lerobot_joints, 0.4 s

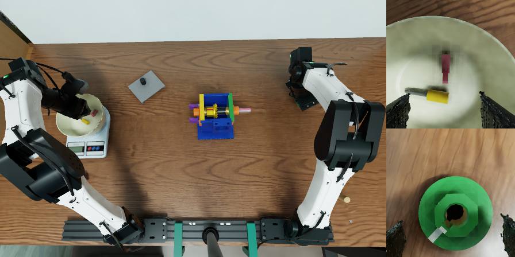R joints -2 130 97 -45 27 64, 465 -354 38, 15 -47 -87, -94 -34 2, 76. L joints 31 120 105 -67 13 55, 390 448 127, 23 -11 -97, -41 -91 1, 49. Camera 68 33 799, 34 4 -94, 0 -100 -4
{"right_j1.pos": -2.2, "right_j2.pos": 130.2, "right_j3.pos": 96.7, "right_j4.pos": -45.2, "right_j5.pos": 27.5, "right_j6.pos": 63.5, "right_grip.pos": 82, "left_j1.pos": 31.4, "left_j2.pos": 119.9, "left_j3.pos": 104.7, "left_j4.pos": -66.9, "left_j5.pos": 13.3, "left_j6.pos": 55.5, "left_grip.pos": 53}

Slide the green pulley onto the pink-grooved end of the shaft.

{"right_j1.pos": -3.2, "right_j2.pos": 131.2, "right_j3.pos": 96.5, "right_j4.pos": -43.8, "right_j5.pos": 27.4, "right_j6.pos": 63.2, "right_grip.pos": 82, "left_j1.pos": 31.4, "left_j2.pos": 119.9, "left_j3.pos": 104.7, "left_j4.pos": -66.9, "left_j5.pos": 13.3, "left_j6.pos": 55.5, "left_grip.pos": 54}
